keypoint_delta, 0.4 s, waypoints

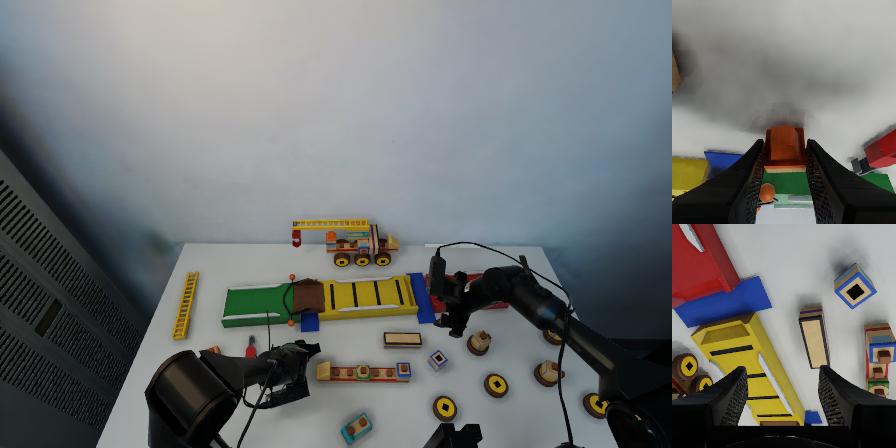R 234 711 407, -28 92 26, -27 19 -94, 53. L -126 845 369, -14 86 49, -96 0 -28, 31. Camera 872, -1 72 70, 100 1 0

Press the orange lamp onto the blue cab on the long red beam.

R500500500499501496501499504 L500470491550502512489498495
